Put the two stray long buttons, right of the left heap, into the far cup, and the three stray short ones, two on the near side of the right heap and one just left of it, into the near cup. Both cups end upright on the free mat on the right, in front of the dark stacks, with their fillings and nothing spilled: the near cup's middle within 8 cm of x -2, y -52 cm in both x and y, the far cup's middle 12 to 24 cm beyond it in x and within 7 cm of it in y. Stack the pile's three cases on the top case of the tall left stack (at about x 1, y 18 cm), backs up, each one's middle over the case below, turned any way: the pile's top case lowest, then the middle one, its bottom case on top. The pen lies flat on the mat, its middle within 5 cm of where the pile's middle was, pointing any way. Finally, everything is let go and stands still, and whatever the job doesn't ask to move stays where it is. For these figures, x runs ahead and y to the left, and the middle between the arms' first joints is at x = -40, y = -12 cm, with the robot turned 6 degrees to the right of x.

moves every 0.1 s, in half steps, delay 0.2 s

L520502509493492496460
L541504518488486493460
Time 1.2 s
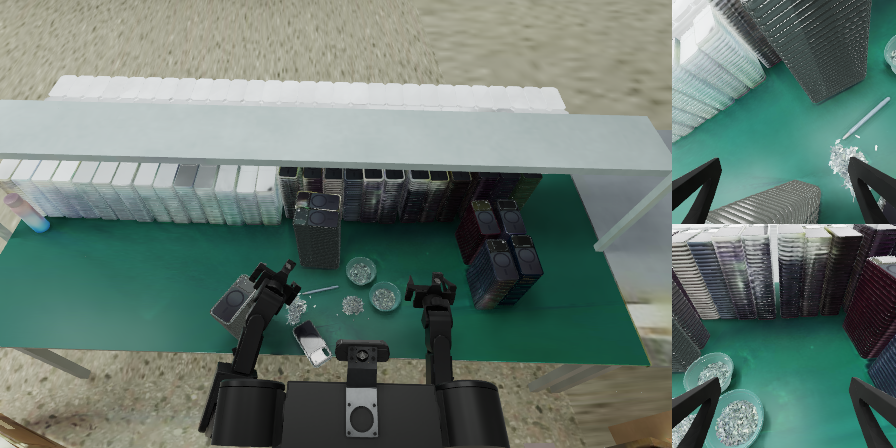C555 R575771389502537593600502498099e583781272 L460771391502562578583543464099e426773291

L577508538482478483460
L596522541475470479460
L591550538469468477476
L581572531467470477491
L549602520464466483500
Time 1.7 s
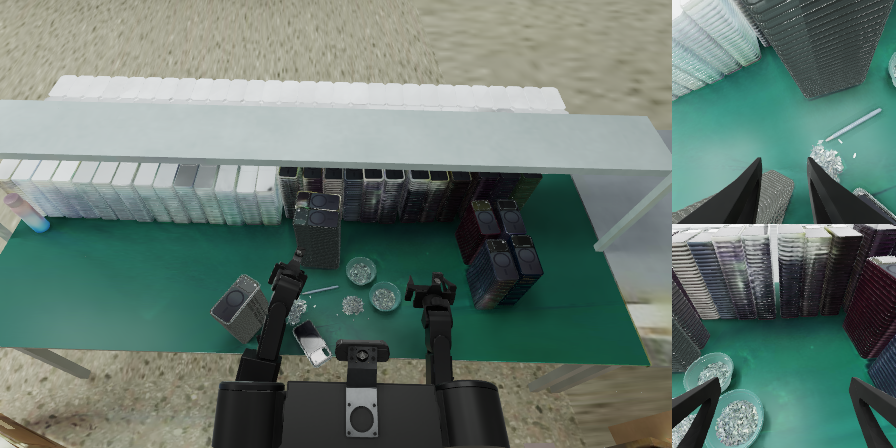C555 R575771389502537593600502498099e583781272 L469774397492574567593530478029e442777301

L539618512463466480500
L529630505463464480500
L518634505462462482500
L520634504462462482500
L522632505463464480500e530480550
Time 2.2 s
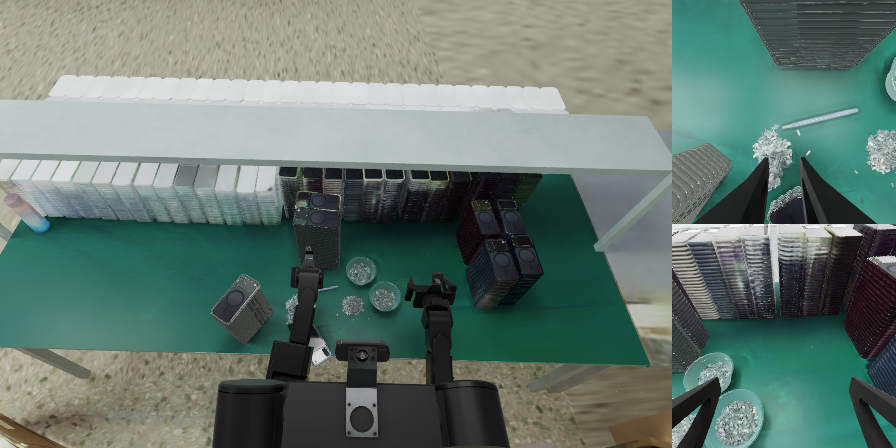C555 R575771389502537593600502498099e583781272 L479799400489591540599511503024e463778308

L522620501467468482500e515476556
L512606500468474487500
L511576497476482489500
L515550497483488493500
L520524497491494495500
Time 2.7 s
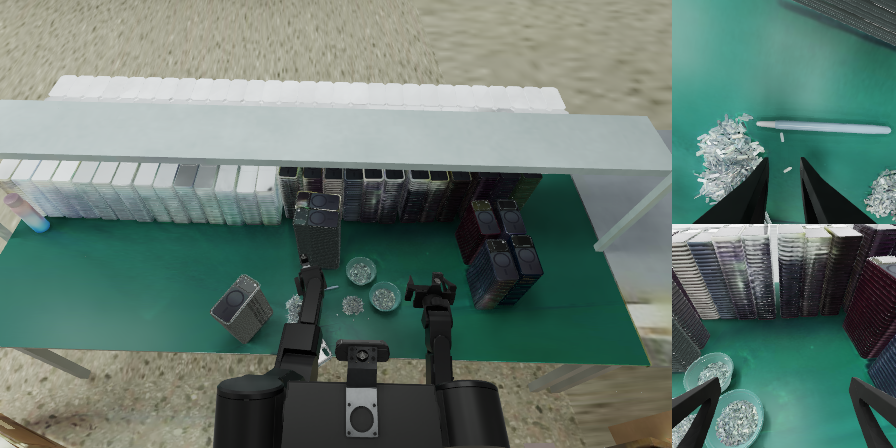C555 R575771389502537593600502498099e583781272 L481826401494599513595501530024e469774318

L517510498496498495500e499494511
L513500500e494498506
L503498504
L496498503
L495498504
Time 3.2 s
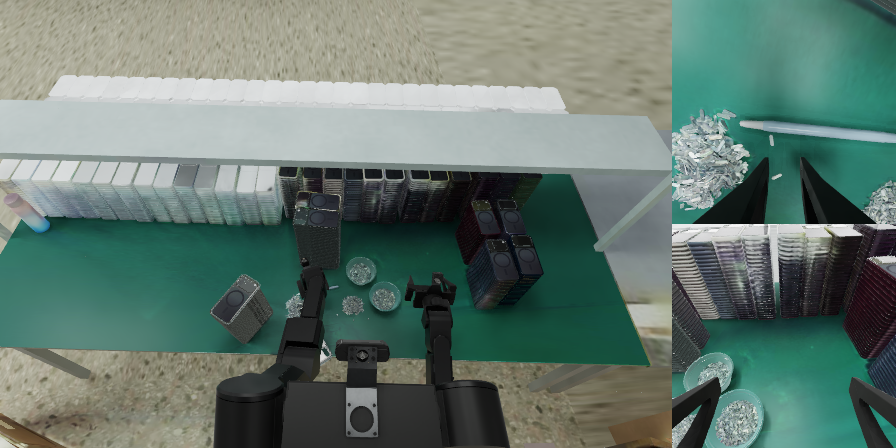C555 R575771389502537593600502498099e583781272 L484830400498600507594500534024e470772322

L495498504
L495498504
L495498504
L496498503
L494498503
L494500503
L494500503
L489506503
L485512506
L479518505502500501500
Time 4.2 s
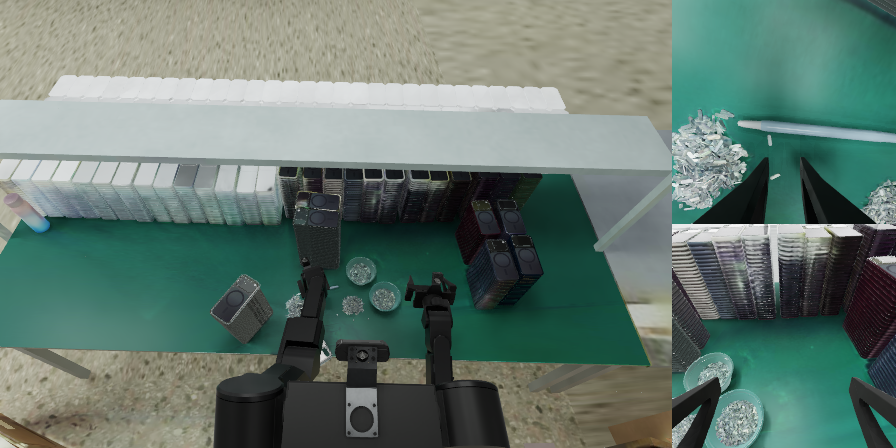C555 R575771389502537593600502498099e583781272 L485830401498600508594500534024e470772322

L477518505
L478518502e473496508
L482516504500498500500e474494511
L477512501
L489510496498500504500
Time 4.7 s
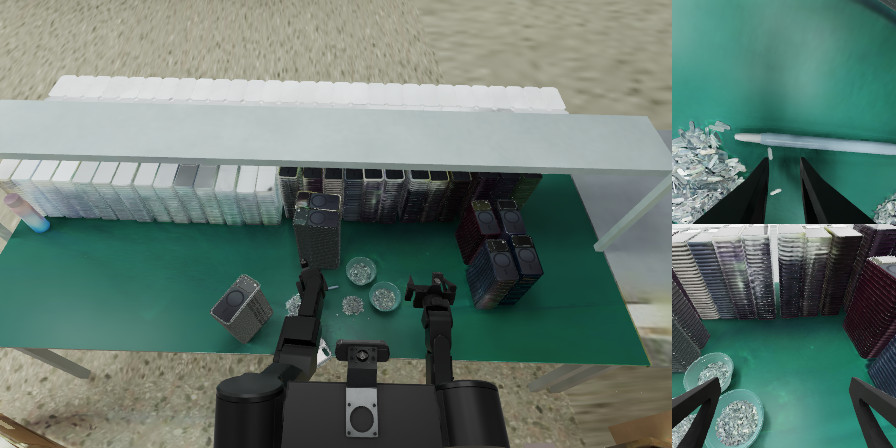C555 R575771389502537593600502498099e583781272 L483834402499600509594498534024e468771323

L496512491496500503500
L497514489495500502500
L499512490e485496506
L499512490496500500500e483496507
L491512491495504504500
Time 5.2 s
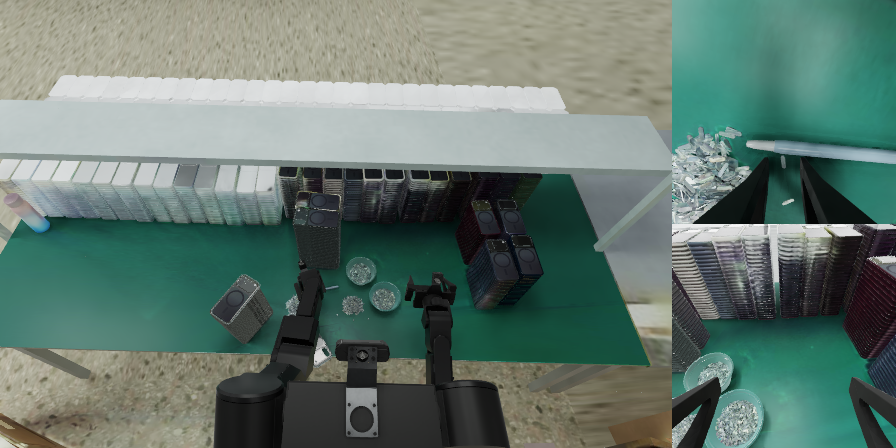C555 R575771389502537593600502498099e583781272 L481836401498600507594499535024e466771324

L490512490
L491512491
L490512490
L490512490
L491512491
L490512490
L490512490
L490512490
L491512491
L490512490
L491512491
L491512491
L490510493
L491496491
L491482491
L492460502504506502500
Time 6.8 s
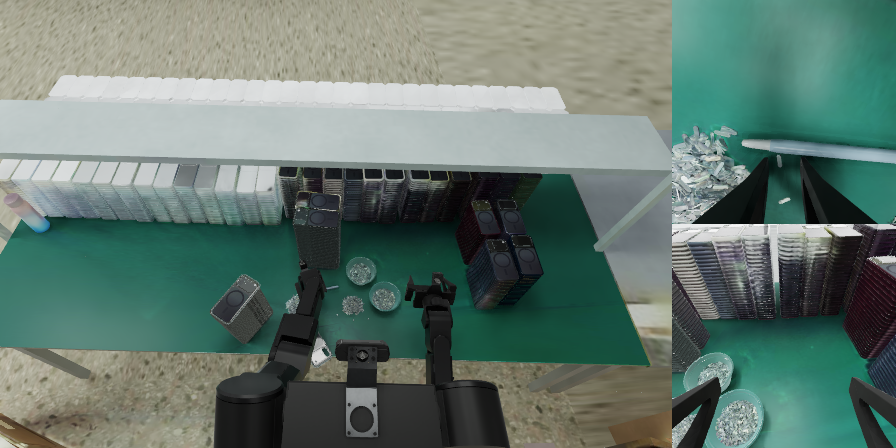C555 R575771389502537593600502498099e583781272 L482836400498600506594500534025e465770325

L493446508509512500500
L493462510508512502500
L492480514506510501500e473494508
L495492509504506502500e478492511
L488496505
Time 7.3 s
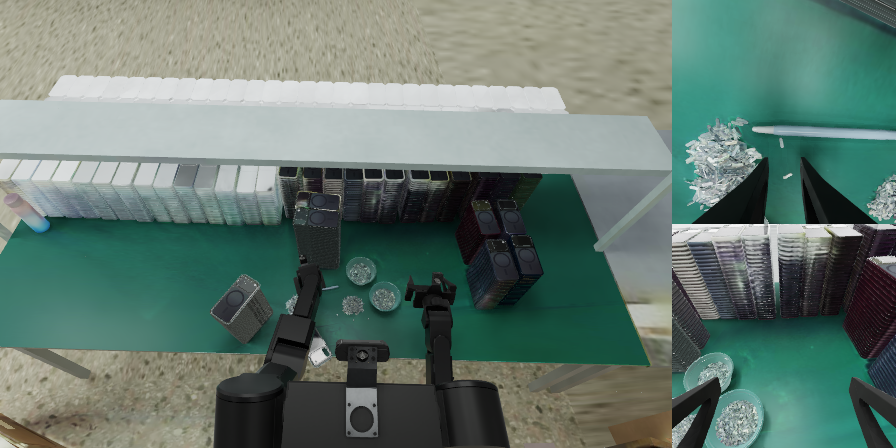C555 R575771389502537593600502498099e583781272 L482828401499600507596499528025e462771324

L494494506
L499492506
L499492506
L499492506
L499492506
L497494505
L499494506
L499494506
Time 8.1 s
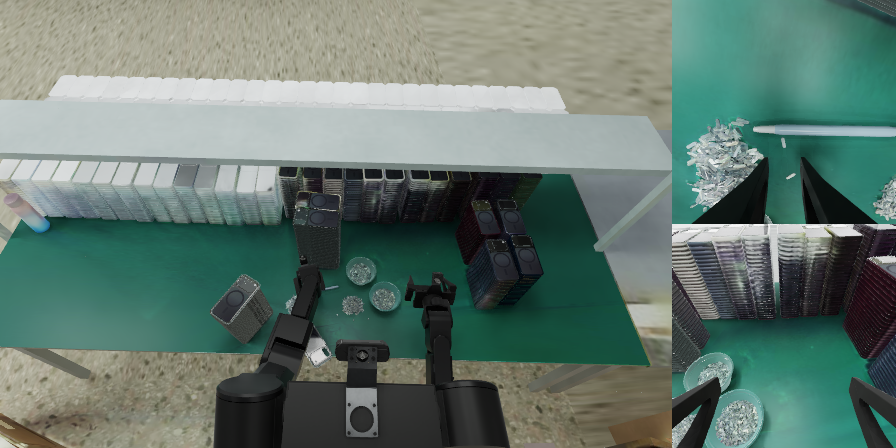C555 R575771389502537593600502498099e583781272 L481829401498600507597500526025e459770325

L499494506
L499494506
L499494506
L498496504
hold
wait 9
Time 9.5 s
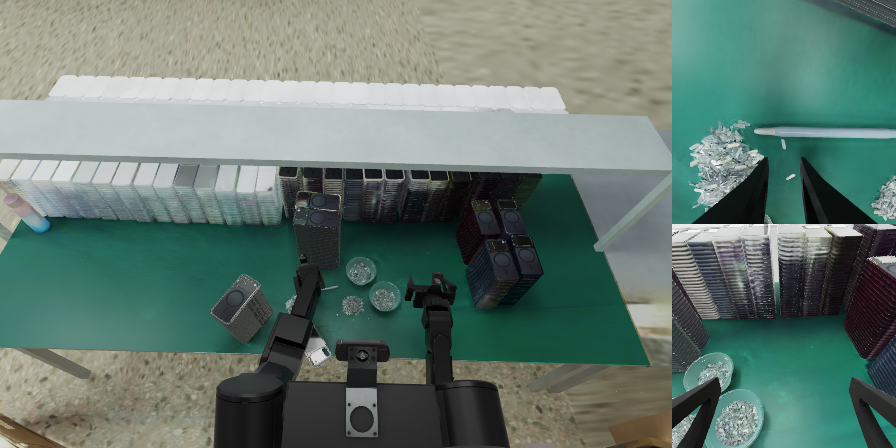C555 R575771389502537593600502498099e583781272 L481828402498600508597500526025e459770325

L501510498
L501518498
L503526495
L506530494497500496500
L510526494
L509522496
L512520495e497494510
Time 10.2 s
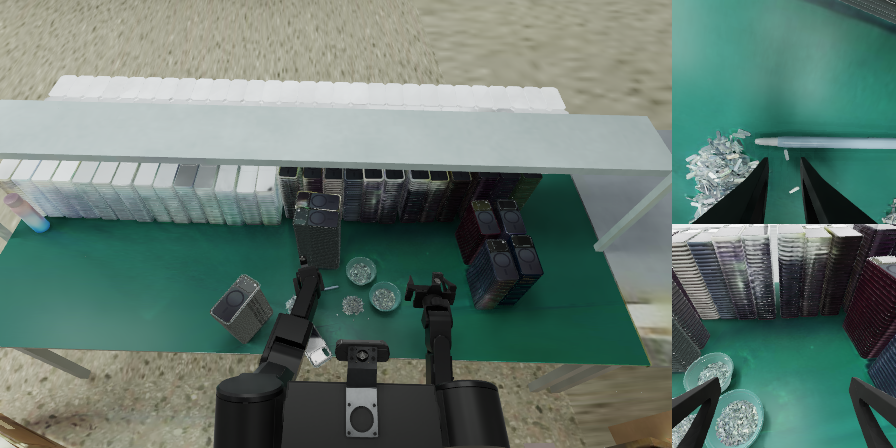C555 R575771389502537593600502498099e583781272 L480831402497599510597501525025e459770325

L514518496e497494510
L501512498
L495512493497498501500
L496514491495498502500
L498516487493498501500
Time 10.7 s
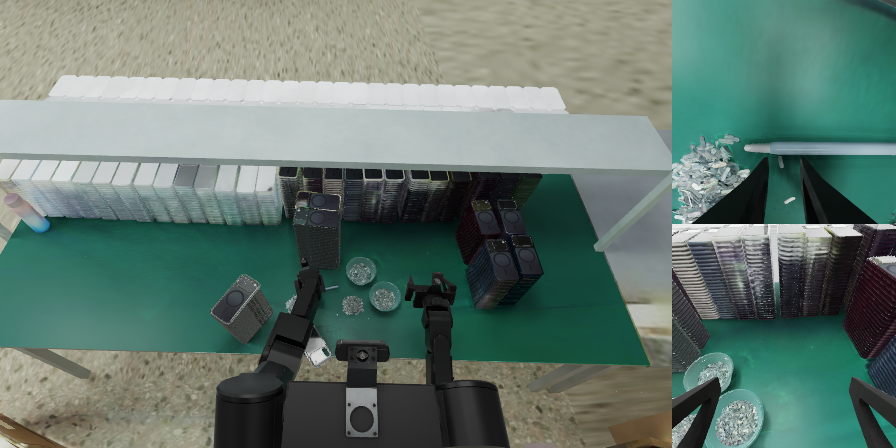C555 R575771389502537593600502498099e583781272 L481835402498599510597499525025e459769326

L498516487493500501500
L500512491
L499510493
L500510491e494496506
L500510491e494496506
L499510493
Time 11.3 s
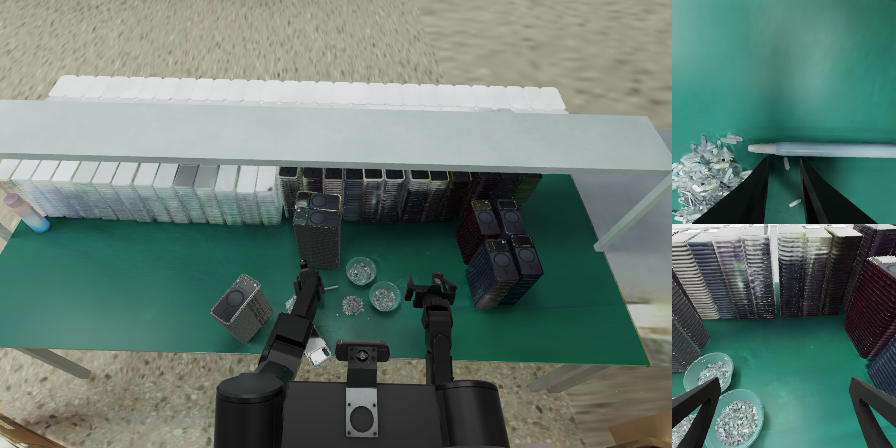C555 R575771389502537593600502498099e583781272 L480836401498600508597500526025e459769326

L500510491
L502510492
L502510492
L502510492
L502510492
L502510492
L500510491
L502510492
L501508494
L502494492
L501480494
L504462502506494501500
L503446511517488502500
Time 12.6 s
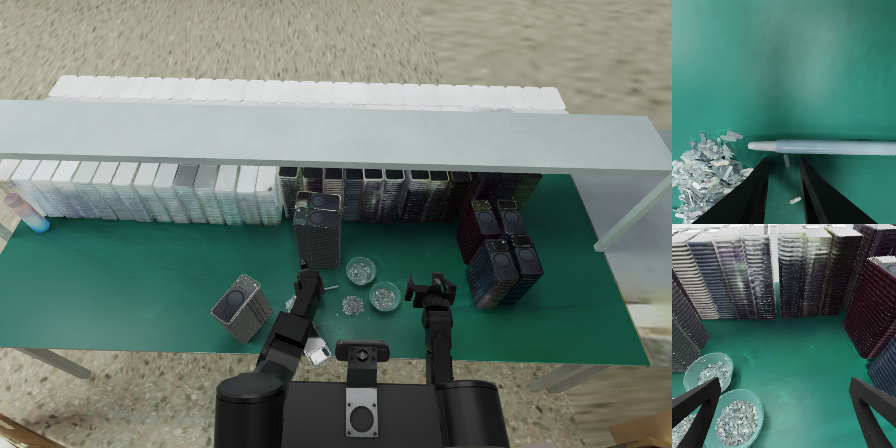C555 R575771389502537593600502498099e583781272 L481836400498600506597501526025e458769327

L516462509516488500500
L520486504512492500500
L521500500e509500500
L525504491e506500501
L523502492
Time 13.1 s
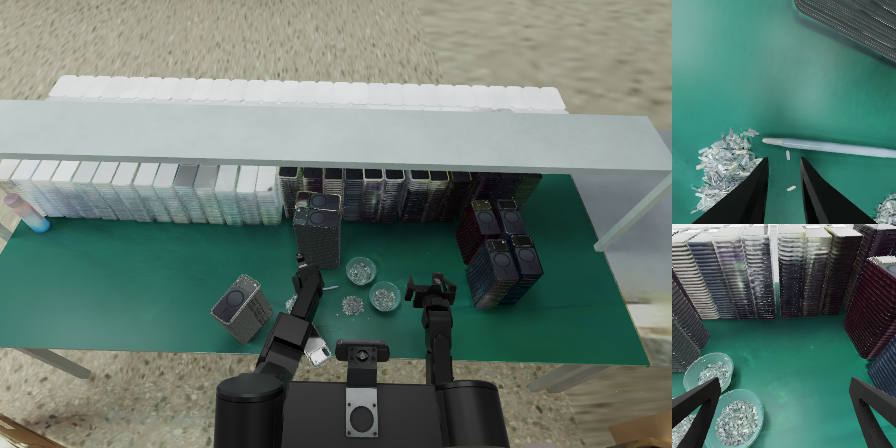C555 R575771389502537593600502498099e583781272 L479827404493598517594501535025e457770325

L516500495
L515500497
L515500497
L515500497
L515500497
L515502494
L511500497
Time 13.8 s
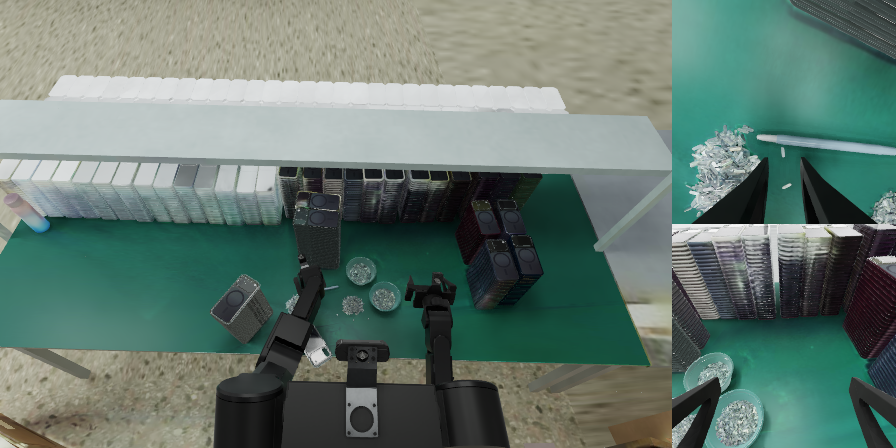C555 R575771389502537593600502498099e583781272 L480827404493598517594501534025e458770326

L511500497
L511500497
L511500497
L511500497
L509502496
L509502496
L509502496
L509504496
L507504495
L507512495
L507522492
L506528489
